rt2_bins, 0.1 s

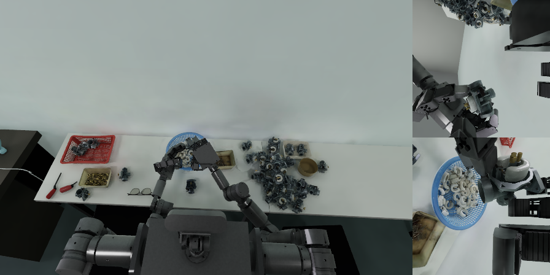R 495 58 301, 44 39 -81, -87 -5 -49, 38, tips -59 -71 133, -83 -140 146, -39 -119 125, -6 -90 64. L 504 132 234, 0 -78 63, 84 -34 -42, 109, tips -60 56 144, -86 178 130, -65 205 125, -11 105 33. Camera -96 -32 1284, 57 3 -82, 4 -100 0

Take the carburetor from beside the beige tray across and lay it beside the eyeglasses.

0 128 128 128 128 128 128 180 128 128 128 128 128 128 128 128 128 128 128 128 128 128 128 128 128 128 35 128 128 128 128 128 128 128 128 128 128 128 128
